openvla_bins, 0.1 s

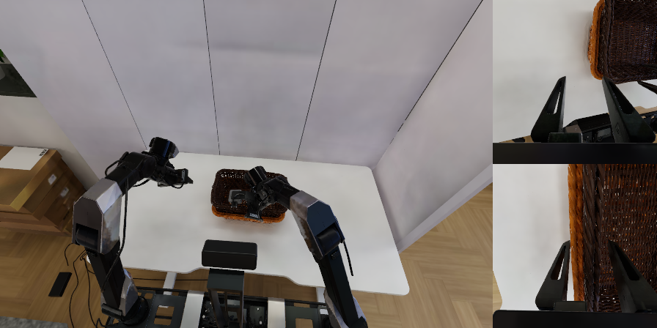R 3 176 920, -39 44 81, 12 -85 52, 46. L -221 67 867, 32 28 90, 95 -13 -30, 45. Camera 937, 1 -66 -75

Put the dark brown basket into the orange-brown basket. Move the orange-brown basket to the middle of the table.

131 125 123 126 128 128 118 128 128 128 128 128 128 119
